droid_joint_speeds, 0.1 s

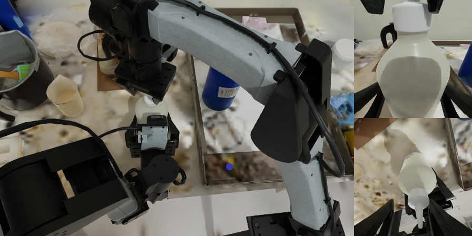R joints 45 127 123 -85 -2 73, 312 -14 191, -2 3 -100, -51 -86 -2, 51. L joints -65 133 46 73 -63 -11, 297 -23 98, 99 -8 -10, -8 -100 -1, 75. Camera 6 -3 702, 42 -12 -90, -15 -99 6

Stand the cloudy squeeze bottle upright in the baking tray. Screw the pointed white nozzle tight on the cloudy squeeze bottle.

[-0.23, -0.21, 0.00, -0.01, 0.02, -0.38, 0.47, -0.01, -0.54, -0.05, -0.54, -0.01, 0.00, 0.34]
